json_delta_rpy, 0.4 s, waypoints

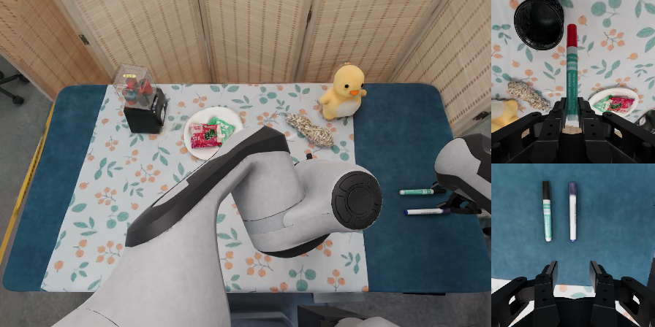R 360 -445 186, 0 0 -100, -100 -6 0, 40. L 379 -66 249, 44 11 -89, -23 97 0, 14. Camera 141 24 861, 40 2 -92, 3 -100 -1

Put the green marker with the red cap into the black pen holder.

{"right": {"position": {"x": -0.1, "y": 0.0, "z": 0.3}}, "left": {"position": {"x": 10.9, "y": -40.3, "z": -1.2}, "rotation": {"roll": 1.3, "pitch": -5.4, "yaw": 0.7}, "grip": 0.01}}
